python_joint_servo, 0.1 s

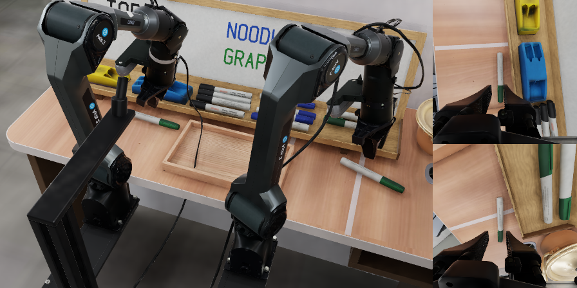R joints -29 102 -69 -11 64 -91, 279 -319 81, -7 -15 -99, 95 -31 -2, 36. L joints -11 84 -49 20 57 -108, 261 176 84, 12 27 -96, 99 -5 11, 25. Camera -516 -281 765, 68 27 -68, 36 -93 0
right.servo_j([-0.503, 1.777, -1.208, -0.198, 1.115, -1.587])
right.gripper.move(0.036)
left.servo_j([-0.201, 1.473, -0.849, 0.344, 0.992, -1.885])
left.gripper.move(0.025)

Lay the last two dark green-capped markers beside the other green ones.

right.servo_j([-0.522, 1.803, -1.146, -0.208, 1.021, -1.584])
left.servo_j([-0.179, 1.506, -0.784, 0.372, 0.887, -1.903])
left.gripper.move(0.026)
